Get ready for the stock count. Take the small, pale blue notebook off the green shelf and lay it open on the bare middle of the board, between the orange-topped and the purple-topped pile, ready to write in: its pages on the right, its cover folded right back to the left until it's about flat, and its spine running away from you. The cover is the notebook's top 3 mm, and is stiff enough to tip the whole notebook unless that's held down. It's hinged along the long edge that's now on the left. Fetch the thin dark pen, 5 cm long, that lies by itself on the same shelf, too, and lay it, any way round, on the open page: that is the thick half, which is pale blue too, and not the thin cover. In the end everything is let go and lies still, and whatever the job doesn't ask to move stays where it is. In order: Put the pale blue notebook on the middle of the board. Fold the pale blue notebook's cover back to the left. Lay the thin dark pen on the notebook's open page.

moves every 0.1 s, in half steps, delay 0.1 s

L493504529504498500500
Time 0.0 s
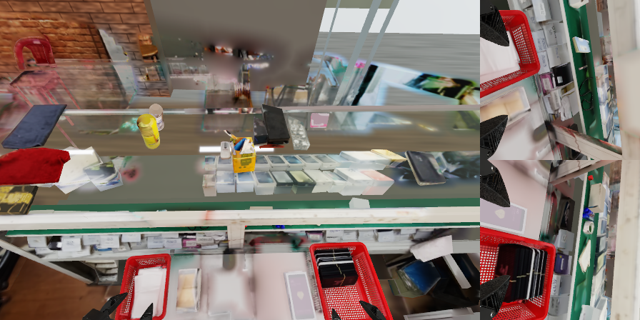C552 R588727275481559579597500523093e577685144 L421729278524560577596499471092e427687149

L486508558510496499500
L483508574512496497500e448532545
L493506549508498497500e450508527
L491508547506500499492
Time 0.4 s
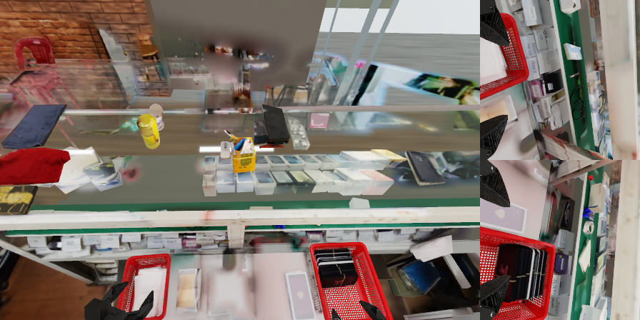C552 R588727275481559579597500523093e577685144 L418730288522555581597499474092e421693155

L488510560508498497492
L485508574512496497493
L491506549508498499500e475516531
L491508547508498499495e473512533
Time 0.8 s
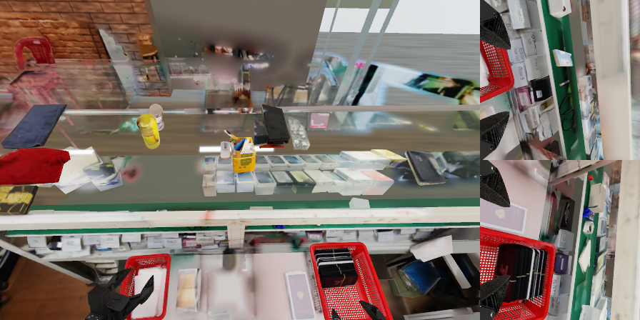C552 R588727275481559579597500523093e577685144 L415731299522550584597500475086e416698162

L486510560510498499495
L485512572510496497500
L491506549506498497500
L491506549508498497495
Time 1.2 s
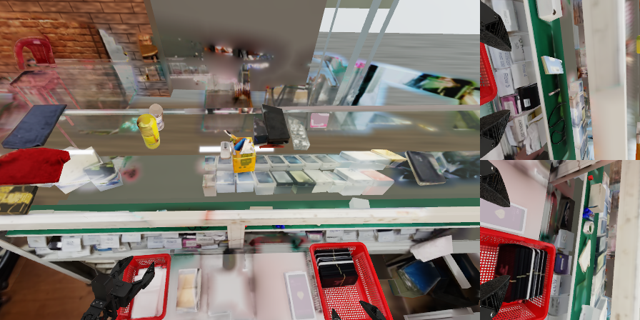C552 R588727275481559579597500523093e577685144 L413733311520544587597500478081e412702171

L486508562510496499500
L485512572510496497500
L493506549508498497500
L494510545506498499491
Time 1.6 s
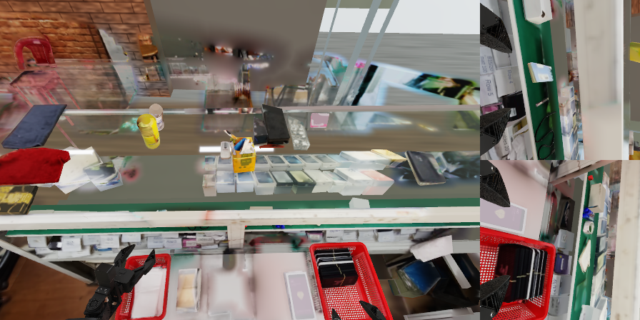C552 R588727275481559579597500523093e577685144 L410734322519538590598500480077e411707180

L497512549504498500492
L499512550504500500493
L498508542
L499508532502500500500
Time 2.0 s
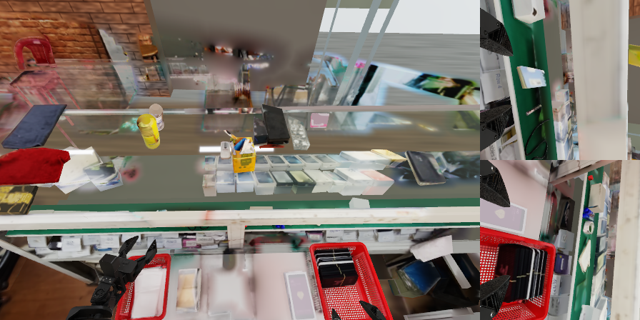C552 R588727275481559579597500523093e577685144 L409736331518535592598500481069e411710187

L503506526502500500493
L504508520502500500493
L504506516500500500494
L501506514
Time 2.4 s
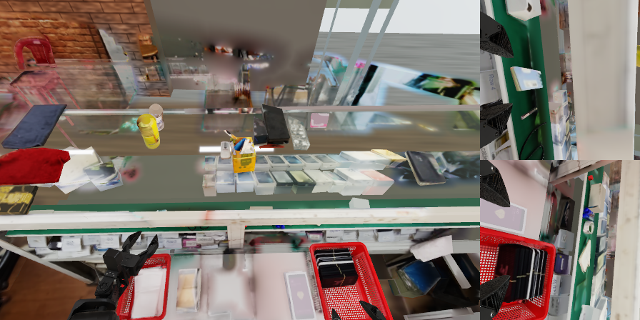C552 R588727275481559579597500523093e577685144 L409737336518534592598500481064e410711192

L501504512
L501506510
L503504510
L501504512
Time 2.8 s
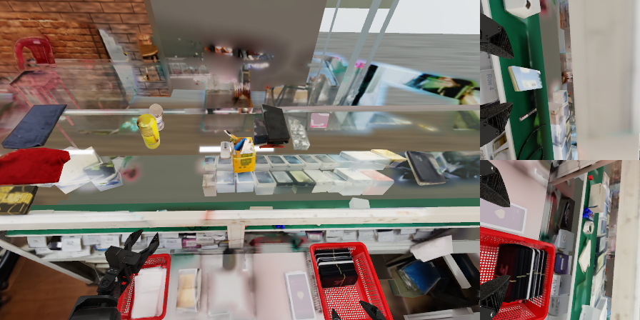C552 R588727275481559579597500523093e577685144 L410738338518535592598500481062e410712194

L501502508
L500500504
hold
hold
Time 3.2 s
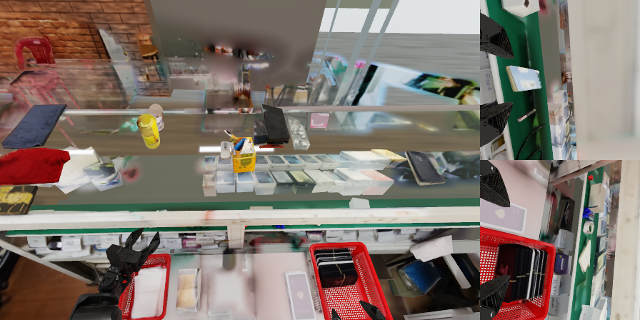C552 R588727275481559579597500523093e577685144 L410739339518534592598500481062e410712196

hold
L503516526
L507528546
L508524539
L507518533
L505514532
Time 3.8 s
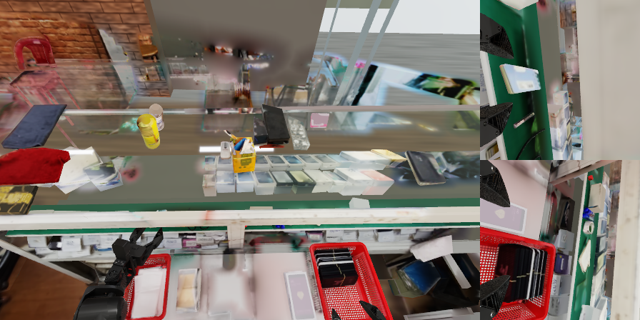C552 R588727275481559579597500523093e577685144 L411743346518535592598500481062e411714201

L507514529
L504510524500500500493
L504510518500500500493
L501506510500500500487
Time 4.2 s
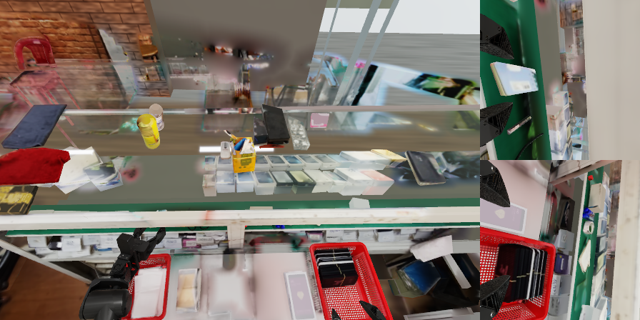C552 R588727275481559579597500523093e577685144 L412745351518535592598500481060e411715206

L500504502500500500490
L500504500500500500481
L500504498500500500485
L500504498500500500489
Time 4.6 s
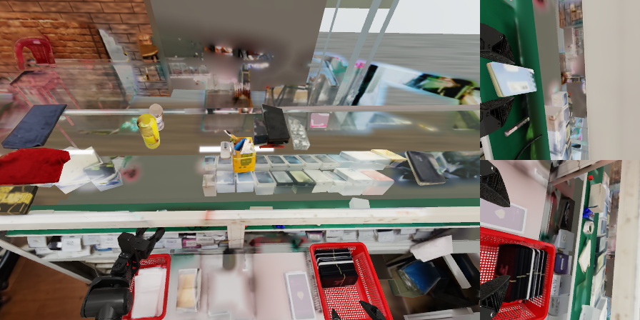C552 R588727275481559579597500523093e577685144 L412745352518534592598500481046e412715207

L500504498500500500492
L500504498498500500492
L500504498498500500492
L500500498
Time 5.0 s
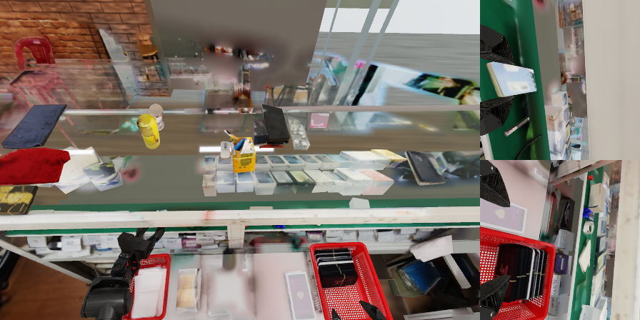C552 R588727275481559579597500523093e577685144 L412745352518534592598500481044e412715207

L500496498
L500486496
L497476492
L498476496
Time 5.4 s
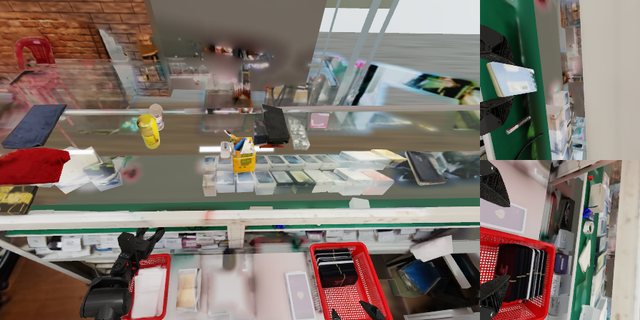C552 R588727275481559579597500523093e577685144 L412745351518536592598500480044e411715207

L496482502
L498490502
L498492502
L498492502
L498490502
L498492502
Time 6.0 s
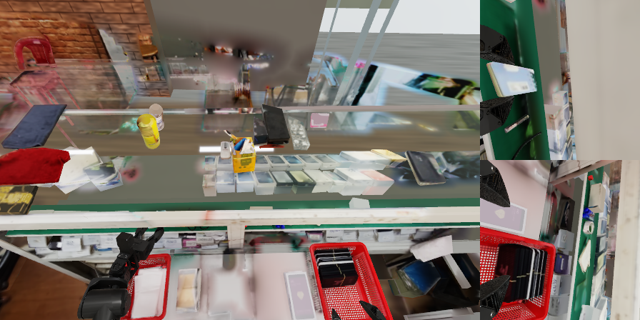C552 R588727275481559579597500523093e577685144 L412743350518535592598500481044e411714206

L498494502
hold
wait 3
L507500471
L516498442
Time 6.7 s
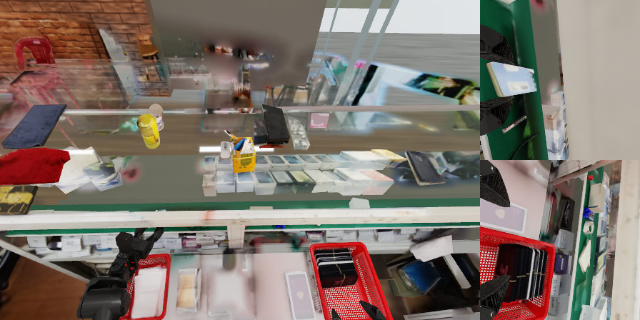C552 R588727275481559579597500523093e577685144 L412742351518535592598500481044e411714206

Re525472491 L521504426
Re535464490 L513504448
R502506496 L513504448500498500490
L518500438
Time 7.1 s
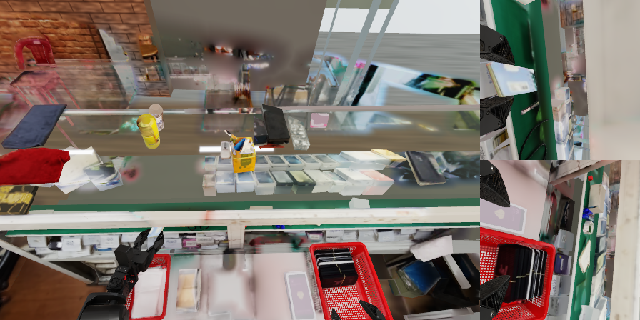C552 R588727276481559579597500524093e581681143 L415742339518535592598500481044e413713194

Re531464493 L525506425
Re539454492 L513504452
R499504494 L527516465
L545524465500498500490
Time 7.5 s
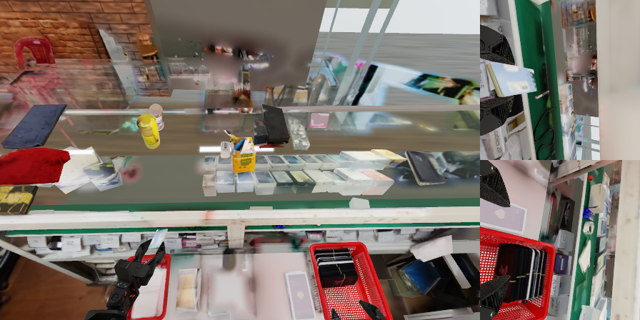C552 R588727275481559578597500524093e585677142 L418742328517534592598501482044e416711183

Re530466497 L560534458
R482510518497500506482e556484517 L565534463e511488467
R462532526487500511482 L565536469e505488473
R450528539489500513484 L571542469498500498490
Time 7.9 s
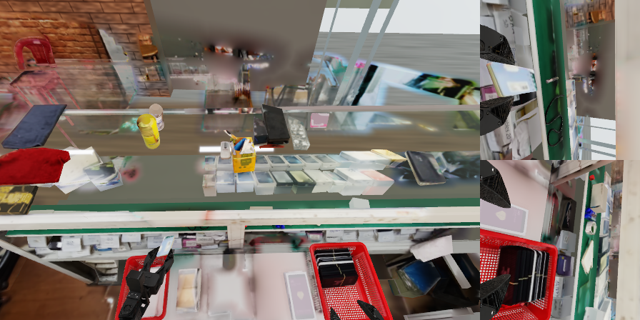C552 R586730277480561577597503523086e590675144 L428747322516534593599501483044e420710177

R463512532497498508493 L548532477
R465514532495498509481 L550530479e499494490
R459526534489500511482e546538560 L554532477e495492490
R448524543491500513485e545546572 L571544469
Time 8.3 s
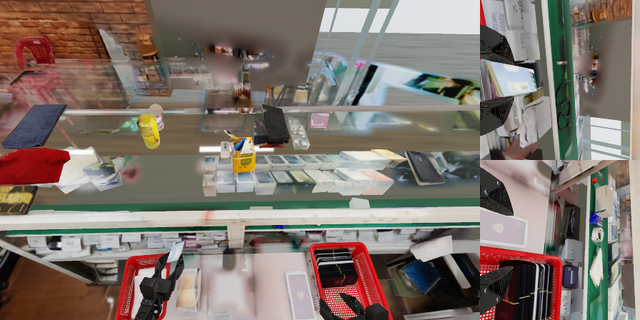C552 R578735282475565572597512523068e597684154 L438752318514534593599501484044e421709174

R467518527495500509494 L548532477
R465518528493500509481 L548528479498500498490
R459528532489500511482 L556528476e502498498
R450528543489500513485 L573536469e500500498
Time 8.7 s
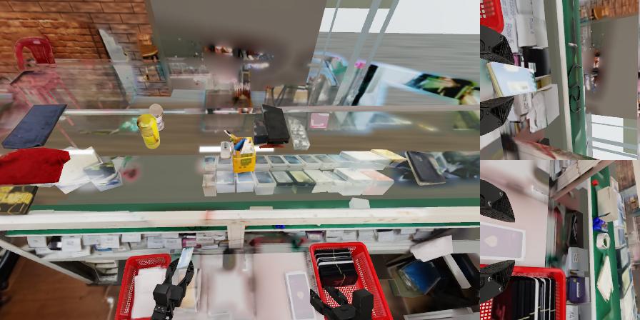C552 R570740288471568568596520522050e602693165 L447758314514534593599501485044e423709173

R469518527493500509494 L552526477
R468518521493500509484 L552524479498500500490
R464528520489500511486 L560522478
R454532523487500515489 L577528470e507506505
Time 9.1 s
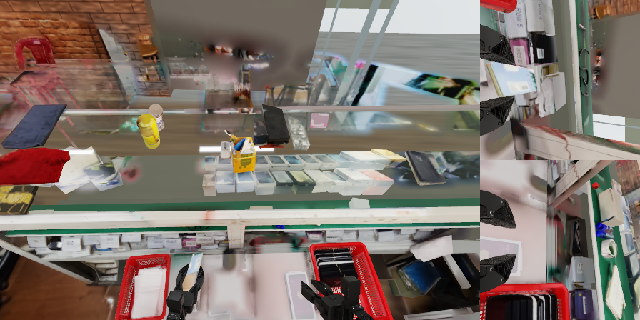C552 R563745293466569563594528521034e603701176 L458762310513534593599501485044e424709172

R472522517491502509500 L552518481e487502511
R473524507489502509493 L554520480
R466530499487502513494 L562520478
R462536498485502516495 L575528470
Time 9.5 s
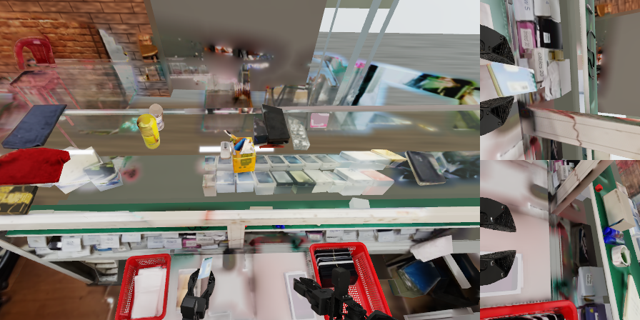C552 R556749296461571559592535519026e601705184 L467765307513534593599501486044e425710173

R476526496489502509500 L552518481e499508514
R478526498489502509495e506502516 L552518481e496508519
R470532497487502511495e504504518 L562518478
R465540493483502514500 L577526470500502498490
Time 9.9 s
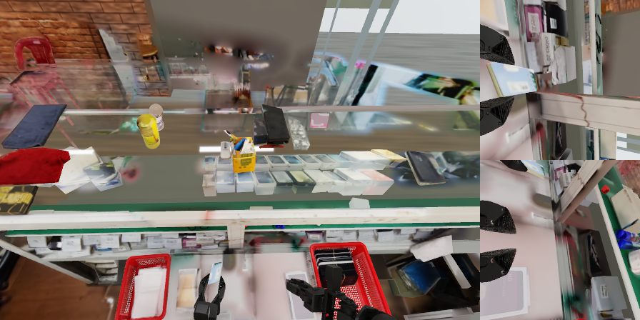C552 R549755296453571552588546515020e599709188 L479770302513534593599501486044e428712175

R478526496489502509500 L552518481
R478526496489502509494 L552518481e504512522
R472532497485502512494 L560520478e507514527
R463540494483502514495 L579524470
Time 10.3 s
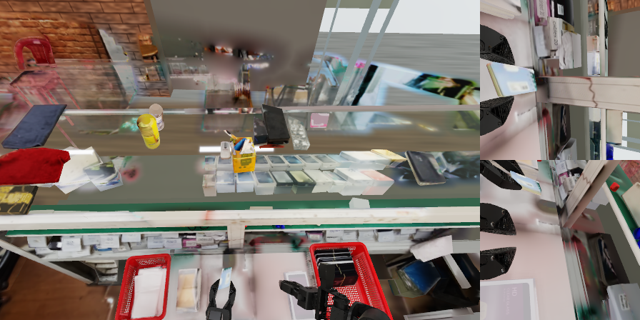C552 R542760295447571546583554512015e597711192 L489773298512534593599500487044e432714177

R480528496489502509500e503500514 L556518478
R475530494487502511500e504500516 L552520481
R467538495483502514500 L556526478e517516530
R463540496481502514500 L561528472e514516537
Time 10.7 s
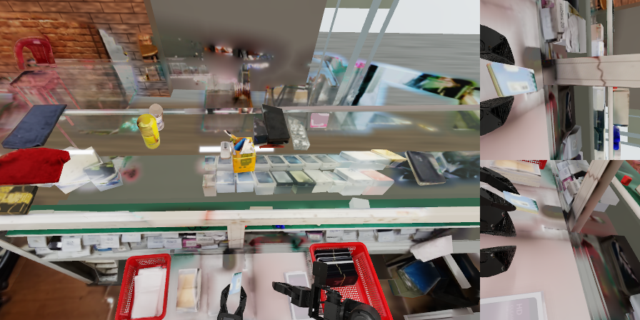C552 R536765295442570541579561508012e596712196 L498777295513534593599500486044e436716179

R465538495483502514494 L548520479
R472536497485504512494 L533516485
R475534494485504510500 L523512490
R481528496489502507500 L517510492e495510529
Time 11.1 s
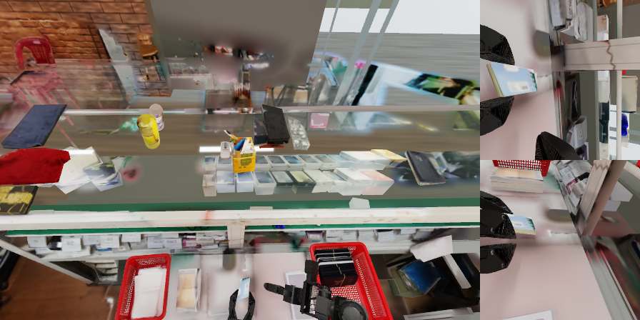C552 R527772295434568533572570500004e591715201 L507782291513534593599500486044e439718184

R494520497492502505500 L514506495e485510534
R496518496492504503496 L512506497
R496518496492504503500 L508506495
R493518495492502503500e511496505 L504510496
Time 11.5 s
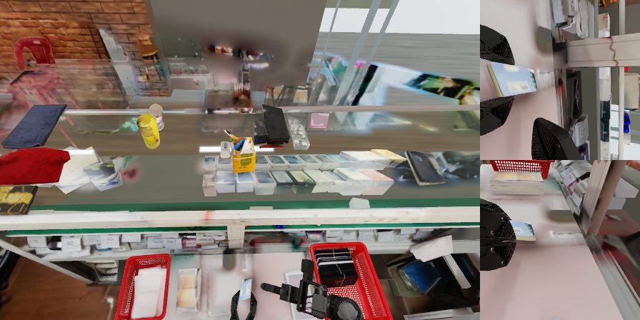C552 R523775295431566530568573497000e590716204 L508783290513534593599500486044e438719188

R500516496494502503500e515494505 L506506497e492506523
R504516496 L506506497e489506527
R504516496494504501500 L506504499
R506514497494504501500 L506504495
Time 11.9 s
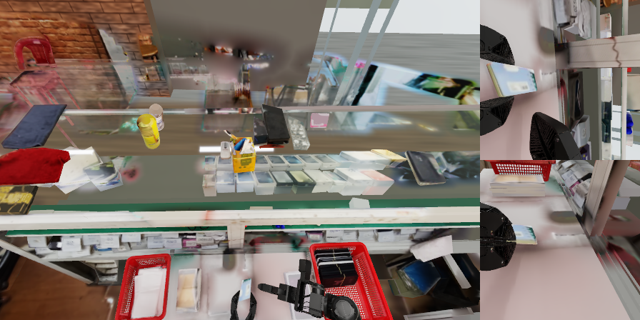C552 R521777294429565528566575496000e590716205 L508784290513534593599500486044e436720191

R508510497 L504506496
R510508497 L504510496e498504518
R508508495 L504510496e496504522
R508508495 L504508496498500502507
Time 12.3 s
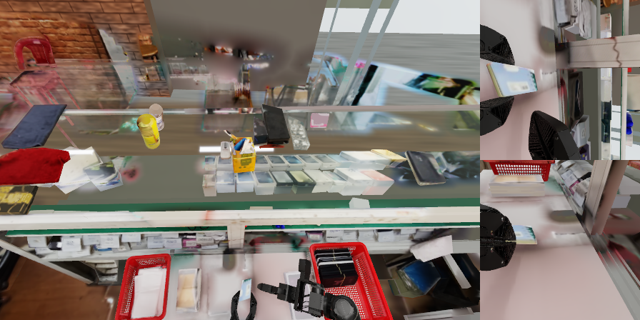C552 R521777294429564528566575495000e590716206 L509784291513534593599499486044e436720193

R508508495 L503508494
R510508495 L503508494
R506504497 L503508494
R504502500 L503508494
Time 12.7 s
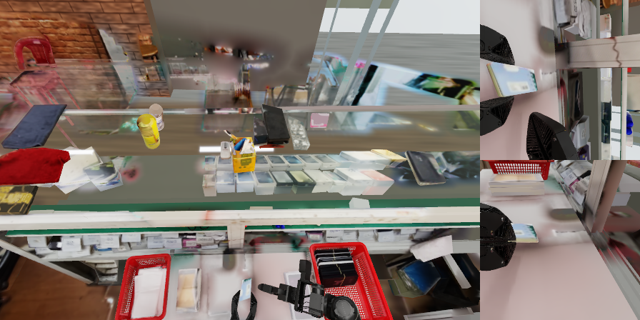C552 R522778294429565528566575494000e590716206 L509784291512534593599500487044e436721194

L503508494
L501508494
L501508494
L501508494
L501508494
L502508496
L502508496
L501508494
L501508494
L501508494
L501508494
L501508494
L501508494
R482516518500498500500 L501508494
R465532536 L501508494
R465520530 L501508494
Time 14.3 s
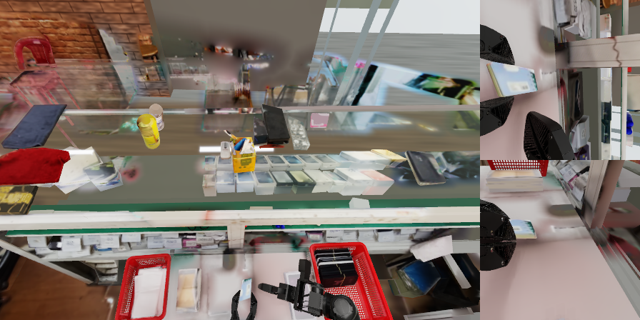C552 R521781296430566528567574493000e589716207 L509784291512534593599500487044e436721194

R477510512 L501508494
R486510503 L501508494
R482506502 L501508494
R480500502 L501508494
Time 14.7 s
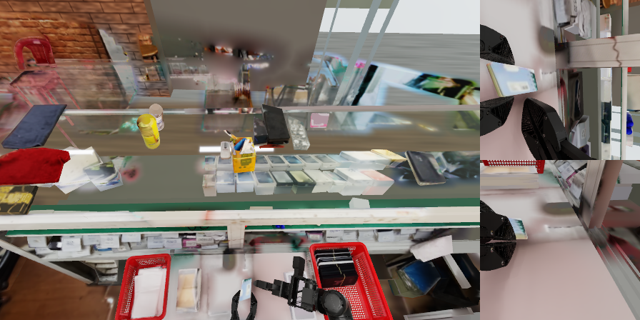C552 R517784298430566527567574493000e587717211 L509784291512534593599500487044e436721194

R480498504 L501508494
R480498502 L501508494
R484494502 L501508494
R486492499 L501508494
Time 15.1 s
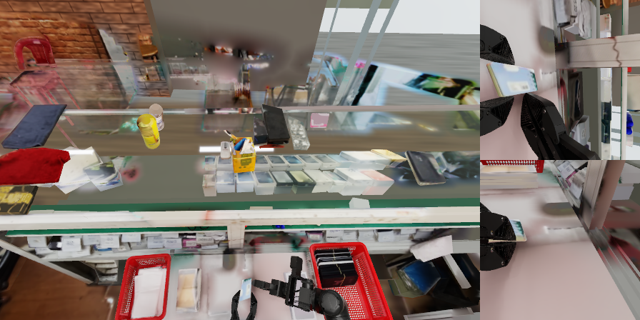C552 R515784299430566528567574493000e585718211 L509784291512534593599500487044e436721194

R488490499e509496505 L501508494
R488488499e509496505 L501508494
R488490499 L501508494
R488490499 L501508494
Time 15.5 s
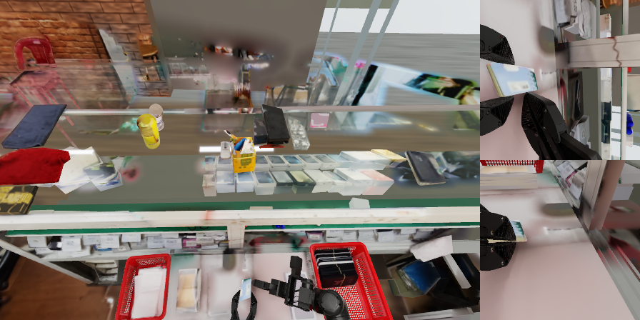C552 R515784299430566528567574493000e586717211 L509784291512534593599500487044e436721194

R488490499 L501508494
R488488499 L501508494
R488488499 L501508494
R490488499 L501508494
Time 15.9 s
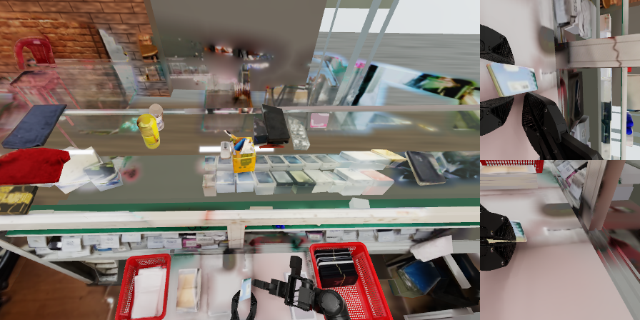C552 R515784299431566528567574493000e586717212 L509784291512534593599500487044e436721194

R490488499 L501508494
R490488499 L501508494
R490488499 L501508494
R490488499 L501508494
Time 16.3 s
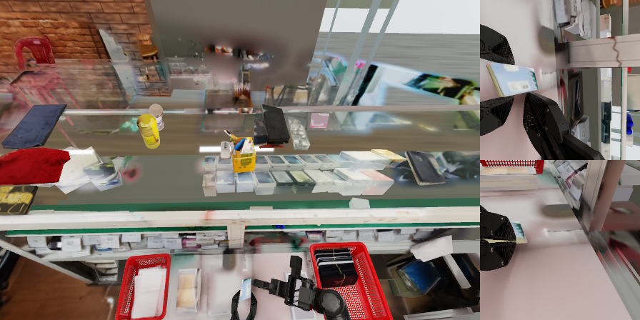C552 R515783299430566528567574493000e586717212 L509784291512534593599500487044e436721194

R490490497 L501508494
R490490497 L501508494
R490490497 L501508494
R490490497e508496503 L501508494
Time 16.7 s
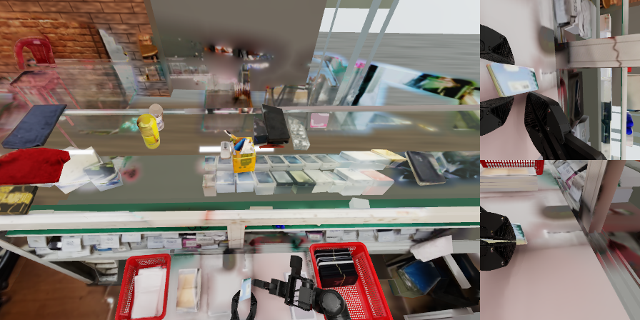C552 R515782299430566528567574493000e587717211 L509784291512534593599500487044e436721194

R500490498e512494503 L501508494
R510492497 L501508494
R516500498 L501508494
R520508502 L501508494
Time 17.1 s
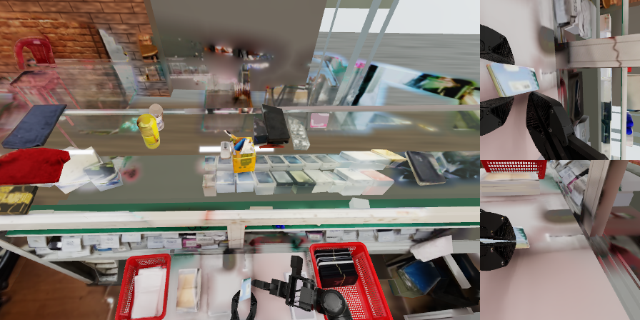C552 R515781298429565527566575494000e588716211 L509784291512534593599500487044e436721194

R512516501 L501508494
R504520502 L501508494
R494514501 L501508494
R486506503 L501508494
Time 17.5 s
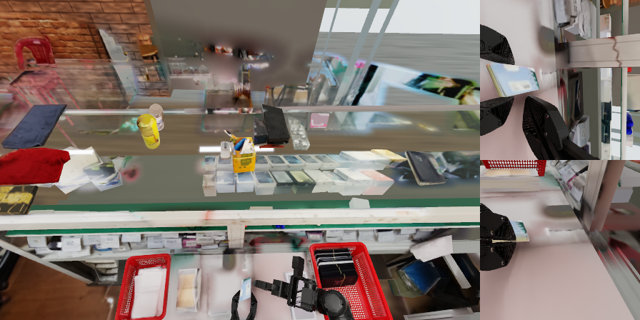C552 R516783298429565527566575494000e589716211 L509784291512534593599500487044e436721194

R484502506 L501508494
R488500505 L501508494
R488494503 L501508494
R486490501 L501508494
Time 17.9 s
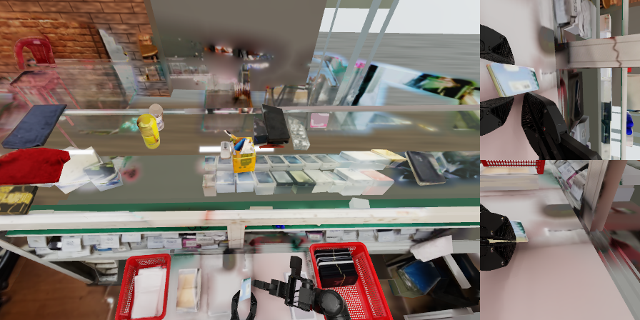C552 R515784299430566527567574493000e588717212 L509784291512534593599500487044e436721194

R486484501 L503508494
R486480501 L503508494
R486476501 L501508494
R484476500 L503508494
